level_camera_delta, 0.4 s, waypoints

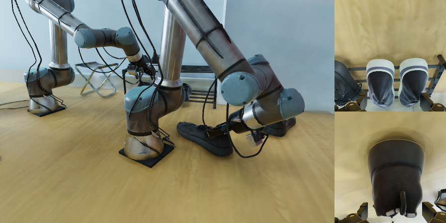R 175 361 681, -49 60 63, -79 0 -61, 87. L -126 247 1113, 19 77 62, -95 -1 30, 87. Camera 426, 0 38 93, 100 1 0

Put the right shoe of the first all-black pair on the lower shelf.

R494515509500500500501 L500500500500500500501
